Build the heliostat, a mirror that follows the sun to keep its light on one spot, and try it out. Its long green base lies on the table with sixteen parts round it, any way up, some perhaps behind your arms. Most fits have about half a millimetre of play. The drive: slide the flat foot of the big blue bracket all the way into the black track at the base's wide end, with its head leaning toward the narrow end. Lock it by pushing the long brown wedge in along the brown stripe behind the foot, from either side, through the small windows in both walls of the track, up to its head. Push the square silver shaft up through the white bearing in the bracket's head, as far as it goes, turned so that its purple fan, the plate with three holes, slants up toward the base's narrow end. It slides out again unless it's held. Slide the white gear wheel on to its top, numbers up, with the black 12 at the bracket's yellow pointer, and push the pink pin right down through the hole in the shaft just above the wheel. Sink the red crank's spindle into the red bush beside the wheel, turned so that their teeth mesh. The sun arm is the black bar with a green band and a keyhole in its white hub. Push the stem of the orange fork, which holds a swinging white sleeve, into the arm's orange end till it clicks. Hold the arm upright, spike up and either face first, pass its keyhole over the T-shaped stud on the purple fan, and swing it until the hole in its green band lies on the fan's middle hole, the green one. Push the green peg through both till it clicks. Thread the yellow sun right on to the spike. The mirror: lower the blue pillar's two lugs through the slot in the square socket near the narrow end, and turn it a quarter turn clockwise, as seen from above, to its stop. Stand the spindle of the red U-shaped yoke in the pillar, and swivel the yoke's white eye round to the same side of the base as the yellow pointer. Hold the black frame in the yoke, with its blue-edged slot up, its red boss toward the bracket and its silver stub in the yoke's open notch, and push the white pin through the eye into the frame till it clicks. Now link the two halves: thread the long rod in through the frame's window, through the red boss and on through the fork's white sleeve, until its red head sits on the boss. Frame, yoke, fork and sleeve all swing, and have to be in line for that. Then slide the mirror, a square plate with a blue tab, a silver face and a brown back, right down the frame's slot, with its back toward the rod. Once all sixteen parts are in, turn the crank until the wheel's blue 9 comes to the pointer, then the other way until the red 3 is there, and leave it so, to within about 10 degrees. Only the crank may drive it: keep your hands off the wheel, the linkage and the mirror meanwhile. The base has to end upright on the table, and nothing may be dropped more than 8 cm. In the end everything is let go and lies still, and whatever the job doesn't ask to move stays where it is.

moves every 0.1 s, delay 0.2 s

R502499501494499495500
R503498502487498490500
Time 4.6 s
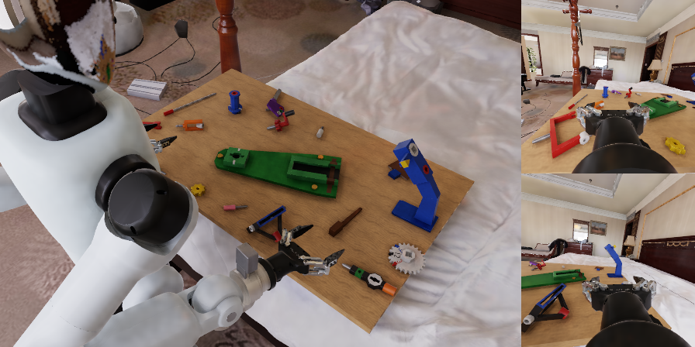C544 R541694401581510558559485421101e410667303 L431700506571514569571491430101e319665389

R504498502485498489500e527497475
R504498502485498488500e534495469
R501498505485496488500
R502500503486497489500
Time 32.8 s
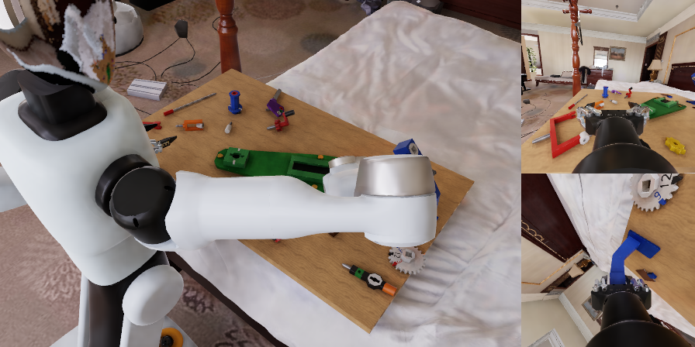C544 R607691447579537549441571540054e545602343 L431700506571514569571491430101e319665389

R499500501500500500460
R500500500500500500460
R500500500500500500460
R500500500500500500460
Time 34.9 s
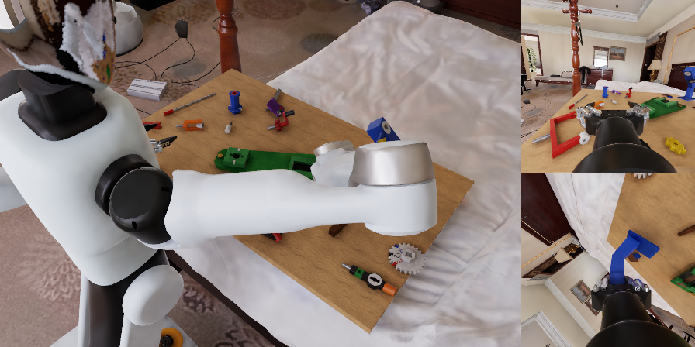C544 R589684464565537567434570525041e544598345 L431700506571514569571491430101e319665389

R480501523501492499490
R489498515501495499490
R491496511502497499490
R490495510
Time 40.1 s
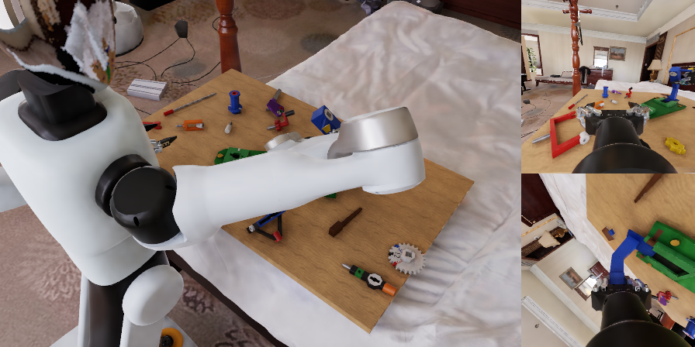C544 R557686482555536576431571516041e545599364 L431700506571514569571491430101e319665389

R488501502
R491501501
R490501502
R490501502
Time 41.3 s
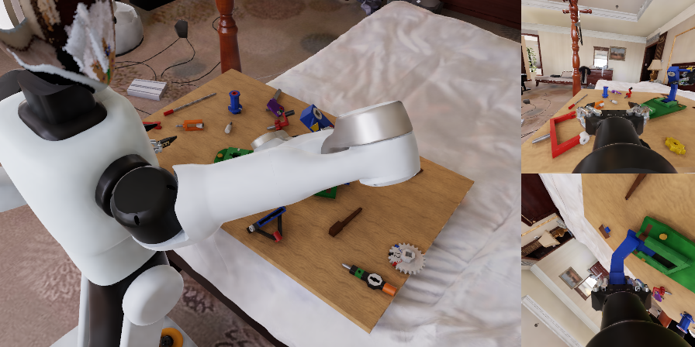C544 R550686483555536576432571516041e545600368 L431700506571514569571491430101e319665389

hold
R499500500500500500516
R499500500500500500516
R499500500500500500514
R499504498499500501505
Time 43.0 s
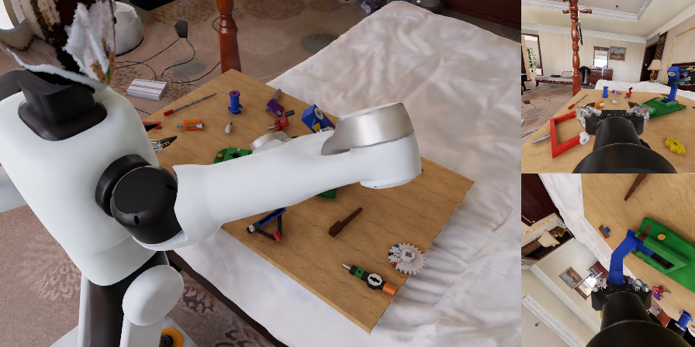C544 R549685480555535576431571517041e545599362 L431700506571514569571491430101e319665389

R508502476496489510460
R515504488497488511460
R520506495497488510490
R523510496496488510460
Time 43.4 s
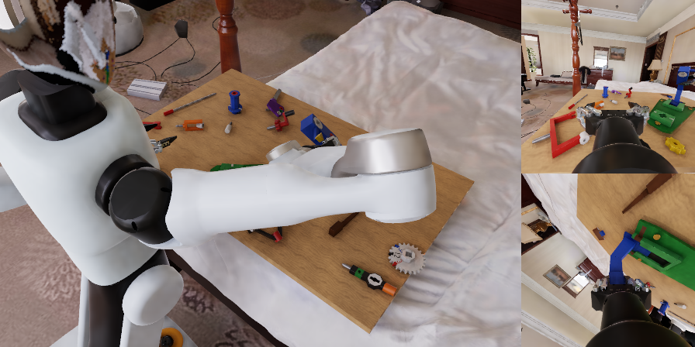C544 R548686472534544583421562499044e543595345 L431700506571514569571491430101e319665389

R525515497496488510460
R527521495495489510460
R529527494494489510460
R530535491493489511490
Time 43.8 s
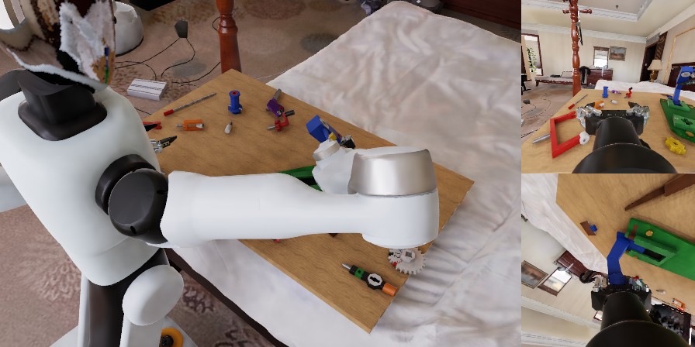C544 R552687474508549587415549480047e541594336 L431700506571514569571491430101e319665389

R500500500500500500490
R500500500500500500490
R503498503
R503499500
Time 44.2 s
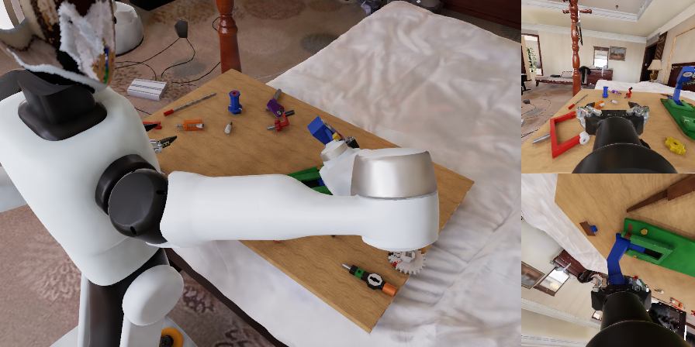C544 R552687473510549586416550481047e541594336 L431700506571514569571491430101e319665389

R502499499
R502498498
R502498499
R501498500
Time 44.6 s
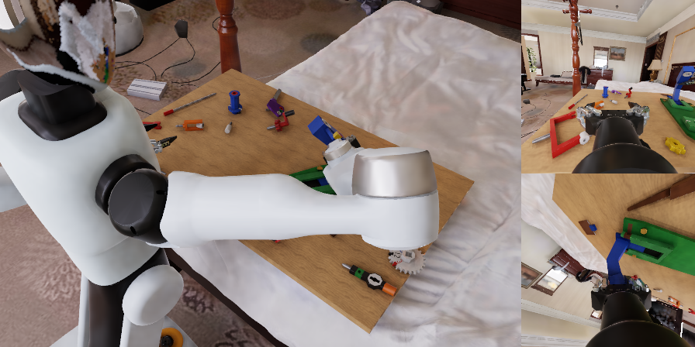C544 R553687473509550586415550480047e541594336 L431700506571514569571491430101e319665389

R501497501
R501497501
R503497504500501502490
R505496507500503504490
R504496508500505502490
R503496507501506500490
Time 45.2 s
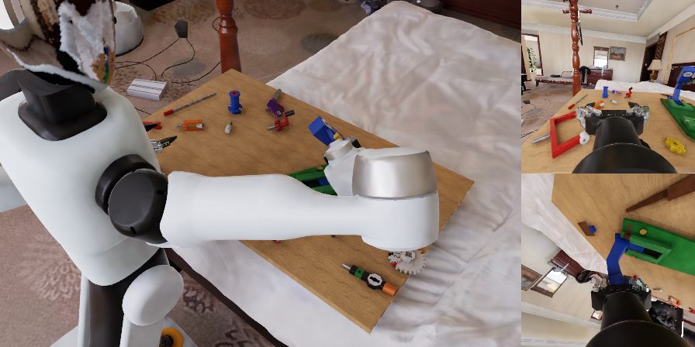C544 R553687473508551586414547481048e541594336 L431700506571514569571491430101e319665389

R501496506502507500490
R501496505502507500490
R500496506501507500490
R500496506501507500490
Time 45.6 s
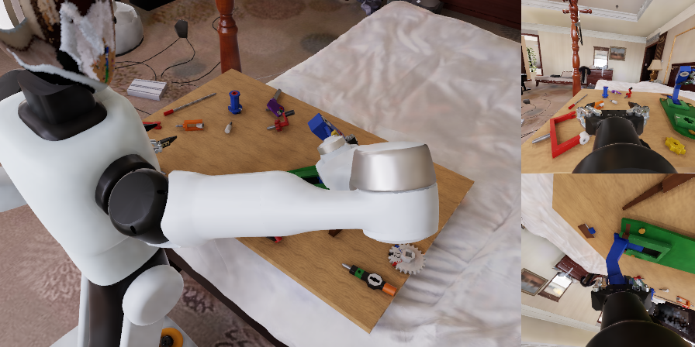C544 R553687475516550585412546489048e542594339 L431700506571514569571491430101e319665389

R500496506502507499490
R499497506502507499490
R499496506502506499490
R499496506502506500490
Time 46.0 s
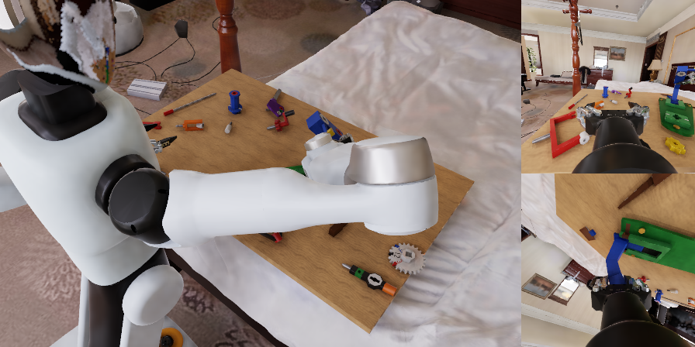C544 R552687476525550583412547499048e542594342 L431700506571514569571491430101e319665389

R499497506501506500490
R498497506501506499490
R498497506502507499490
R499498506502507500490
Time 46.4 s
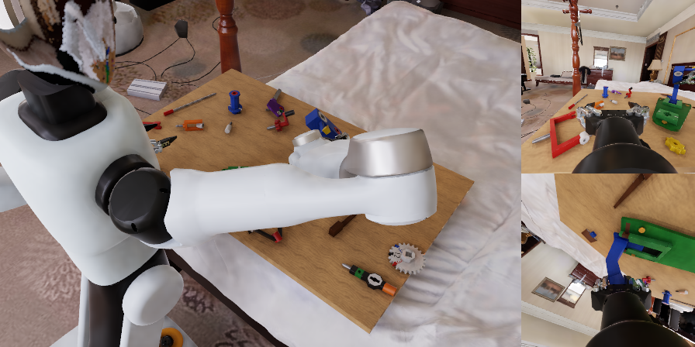C544 R551687478532549581412547507048e543594347 L431700506571514569571491430101e319665389

R499498506501506500490
R498498505501506500490
R498499505501506500490
R498500505501506500490
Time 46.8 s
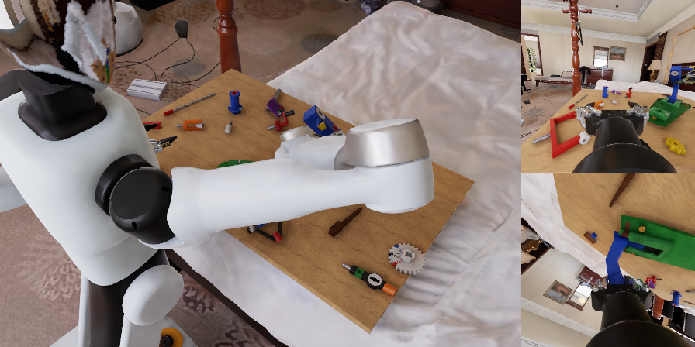C544 R551686479540548578413547516048e544595353 L431700506571514569571491430101e319665389

R498500505501506500490
R498501504500506500490
R499502503500504500490
R500502502
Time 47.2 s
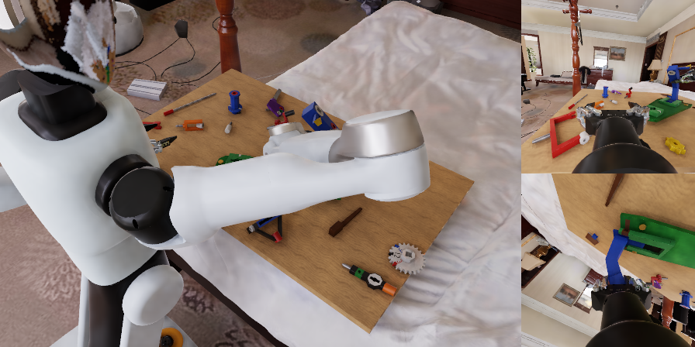C544 R550686481548546575415547525048e544596358 L431700506571514569571491430101e319665389

R501503500
R501503500
R501503500
R501503500
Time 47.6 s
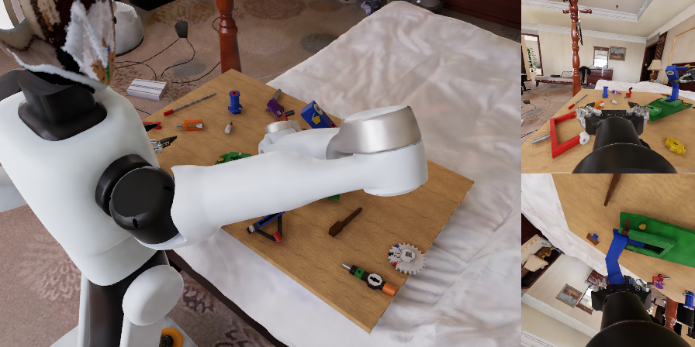C544 R550685481548546574416548525048e544596360 L431700506571514569571491430101e319665389

R501503500
R501503500
R502499500
R503495501501500501490
R504492502502500501490
R505489503503501500490
R503489504505501500490
R502490505507501499490
R501490506508500499490
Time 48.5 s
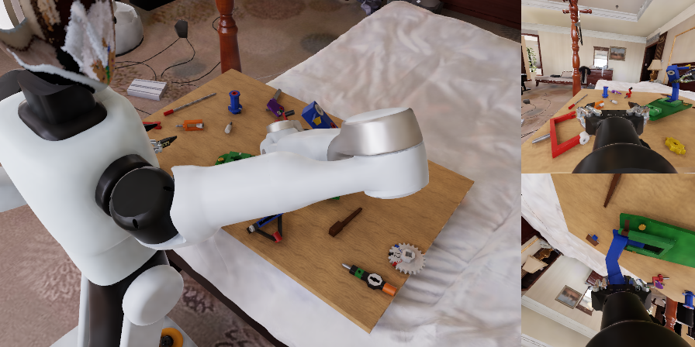C544 R550686481548547574415546526048e544596359 L431700506571514569571491430101e319665389

R501491507507500499490
R501491507507500499490
R500492507508500498490
R500493506508500498490
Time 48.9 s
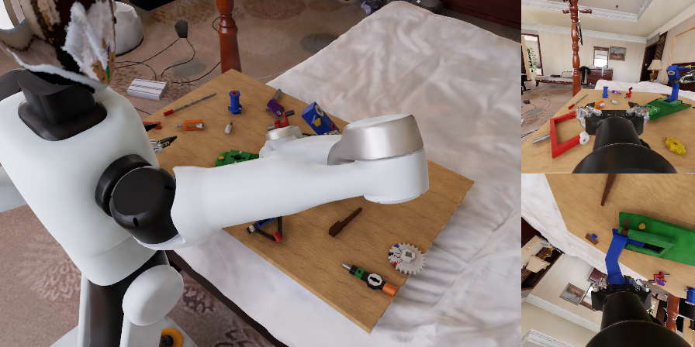C544 R550685481548541577415544529048e545599359 L431700506571514569571491430101e319665389

R500495505507500499490
R501495505504500500490
R501494504
R501494504
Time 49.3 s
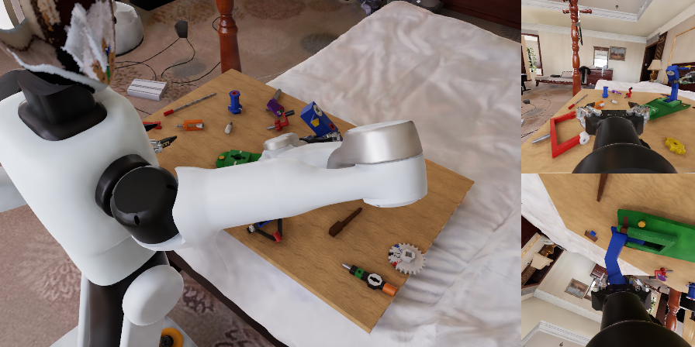C544 R549685482549535580416543533049e546602360 L431700506571514569571491430101e319665389

R501494504
R501494504
R501494504
R501494504
R501494504
R501495502503500499490
R501496500504500499490
R501497498504500499490
R501498497504500500490
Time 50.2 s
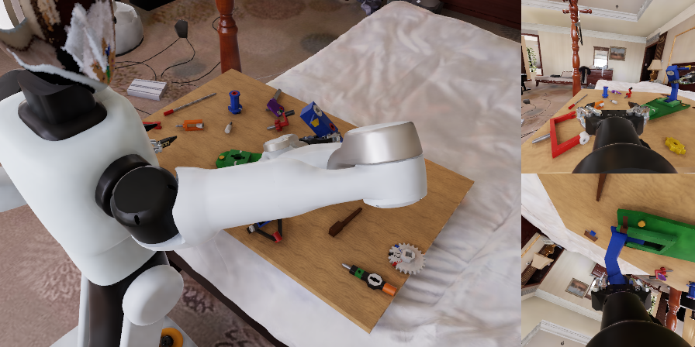C544 R549685481549534580416543533049e546603359 L431700506571514569571491430101e319665389

R501498496504500500490
R501499496504500500490
R501499496503500499490
R501499496503501499490
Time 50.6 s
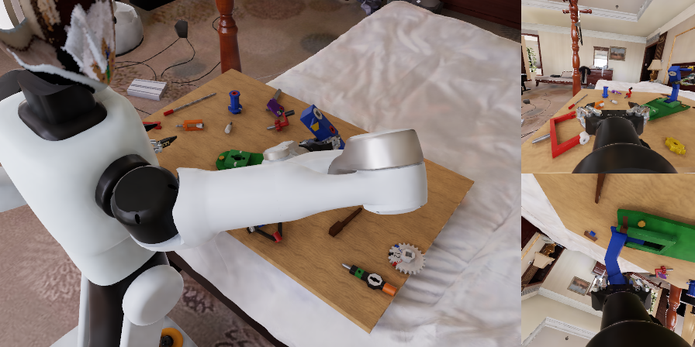C544 R549686479549530582416541535049e546605358 L431700506571514569571491430101e319665389

R501498498
R501498500
R501498501
R501498500
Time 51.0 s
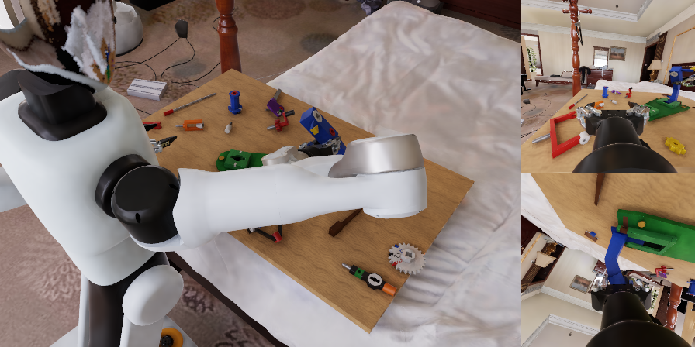C544 R549686478549528582416541536049e547606358 L431700506571514569571491430101e319665389

R501498500
R501498501
R501498501
hold
R501499500501500500524
R501499500501500500525
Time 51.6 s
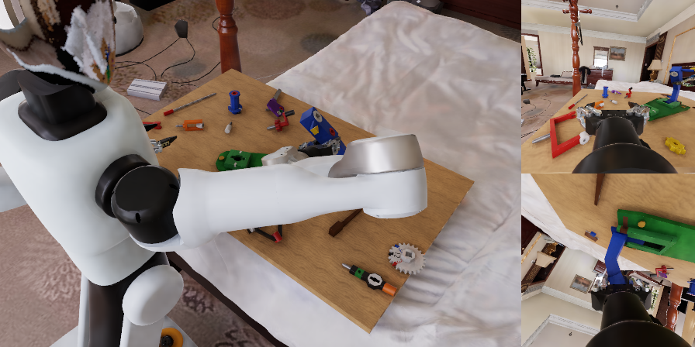C544 R549686478550528582416541536049e547606358 L431700506571514569571491430101e319665389

R500499501500500500521
R500504499499500500507
R499504499
R499503499
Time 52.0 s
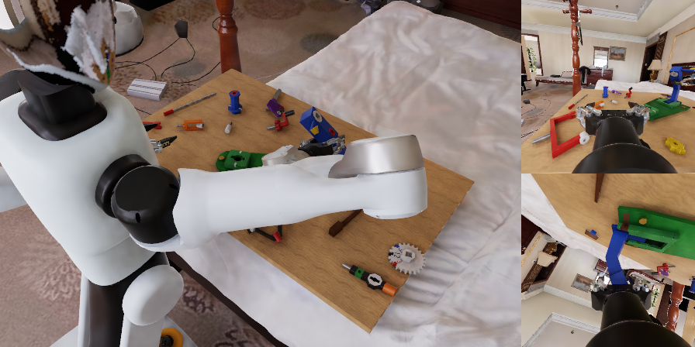C544 R550685479550527582417541537071e547606357 L431700506571514569571491430101e319665389

R499503499
R499502499
hold
hold
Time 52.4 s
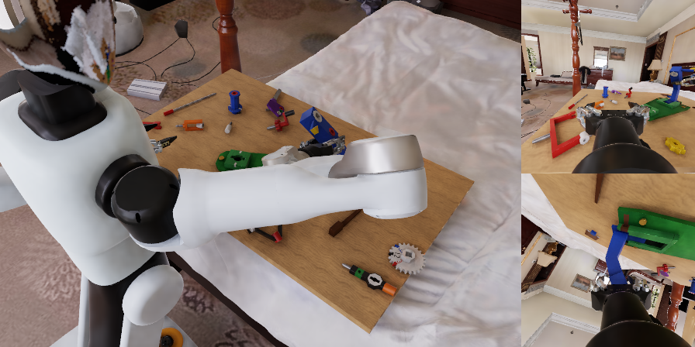C544 R550686479550527582417541537072e547606357 L431700506571514569571491430101e319665389

hold
R495497492
R490495485
R491495485
R495497487499498502500
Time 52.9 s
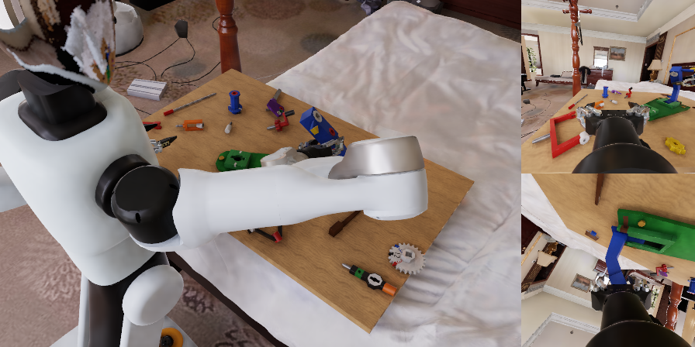C544 R548685476550527582417541537072e547606355 L431700506571514569571491430101e319665389

R498497488498497504500
R500496489499497503500
R500496491500498502500
R500498492499498502500
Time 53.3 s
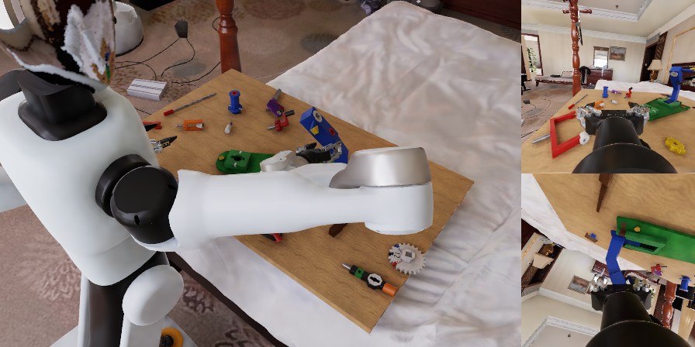C544 R546684471546530584414538533072e546604347 L431700506571514569571491430101e319665389

R499498493499498502500
R500497493499498502500
R500498493499498502500
R501498496
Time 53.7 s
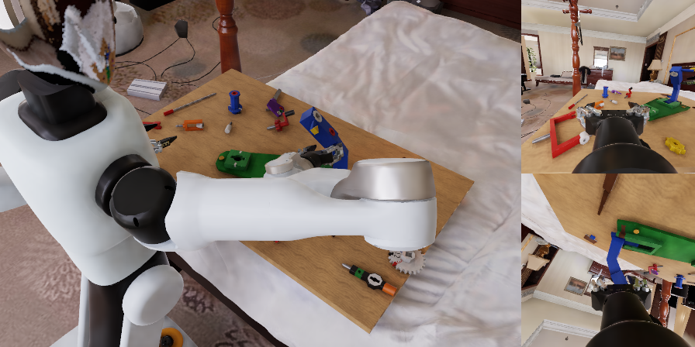C544 R545684468542533585412536530072e545603341 L431700506571514569571491430101e319665389

hold
hold
hold
R505502495498495506460
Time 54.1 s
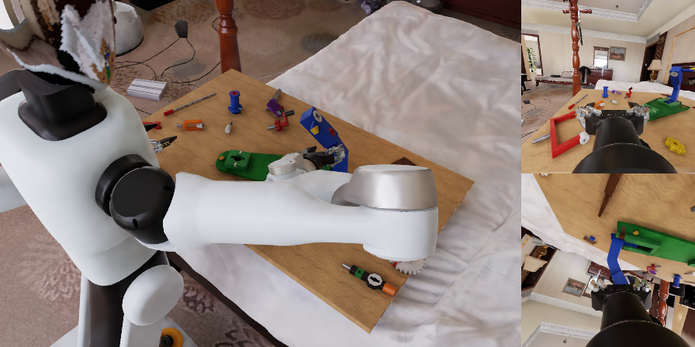C544 R546683467541534585411536529072e543602336 L431700506571514569571491430101e319665389

R510505491496489511460
R524505490496490512460
R525508493495490512460
R526511496495490511470
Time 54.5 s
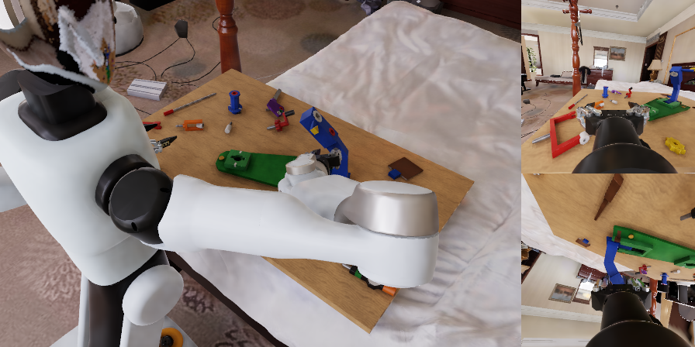C544 R546686465523543587404523514030e541602327 L431700506571514569571491430101e319665389

R527514498495490511485
R527518500495490512500
R526519501495489512500
R526522503495489511500
